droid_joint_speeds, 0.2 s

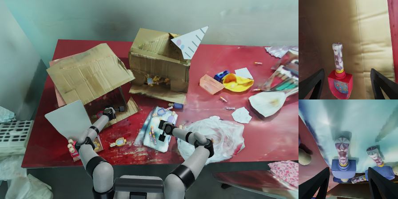R joints -67 34 -94 -83 -53 3 -45, 508 -151 70, 47 -15 -87, 32 95 1, 55. L joints -48 33 -53 -67 -13 34 -44, 588 289 74, 34 9 -94, -89 -27 -35, 65. Camera -98 -38 1332, 55 2 -83, 6 -100 1

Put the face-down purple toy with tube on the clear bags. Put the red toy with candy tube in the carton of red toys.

[-0.36, 0.29, -0.08, -0.51, 0.16, -0.02, -0.13, 0.15, -0.20, 0.65, -0.45, -1.24, 0.54, 0.68, 0.22, 0.11]
